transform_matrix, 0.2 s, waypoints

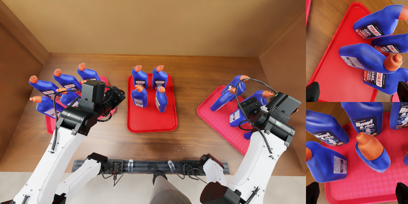R 227 -429 250, 51 -40 -77, -80 -54 -25, 82. L 279 168 253, 65 -21 -73, 43 -69 58, 83. Camera 5 6 811, 42 -1 -91, 1 -100 1
right matrix: 0.312 -0.804 0.506 0.227 -0.745 -0.538 -0.396 -0.429 0.590 -0.253 -0.767 0.250; gripper: 0.082
left matrix: 0.629 0.432 0.647 0.279 0.690 -0.694 -0.207 0.168 0.359 0.576 -0.734 0.253; gripper: 0.083

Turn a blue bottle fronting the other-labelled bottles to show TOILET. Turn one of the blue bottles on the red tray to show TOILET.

right matrix: 0.219 -0.884 0.414 0.224 -0.832 -0.391 -0.395 -0.468 0.510 -0.258 -0.820 0.260; gripper: 0.079
left matrix: 0.572 0.574 0.586 0.300 0.789 -0.579 -0.203 0.152 0.223 0.578 -0.785 0.262
